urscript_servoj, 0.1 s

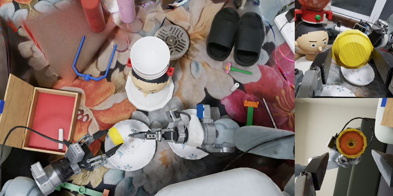R joints -48 53 -47 74 100 -8 -65, 258 69 290, 16 95 27, 22 24 -95, 66. L joints 70 -18 22 -99 -55 -35 37, 266 126 302, 34 -93 -16, -90 -37 23, 56. Camera 118 64 1436, 21 -5 -98, -24 -97 0
servoj([-0.8362, 0.9328, -0.8275, 1.2943, 1.7366, -0.1333, -1.1339]) # right
rq_move(90) # right
servoj([1.2195, -0.3118, 0.3792, -1.7247, -0.9597, -0.6109, 0.6407]) # left
rq_move(115) # left

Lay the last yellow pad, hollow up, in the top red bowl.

servoj([-0.8325, 0.9494, -0.8262, 1.2920, 1.7332, -0.1280, -1.1168]) # right
rq_move(86) # right
servoj([1.2186, -0.3112, 0.3767, -1.7260, -0.9604, -0.6088, 0.6439]) # left
rq_move(218) # left
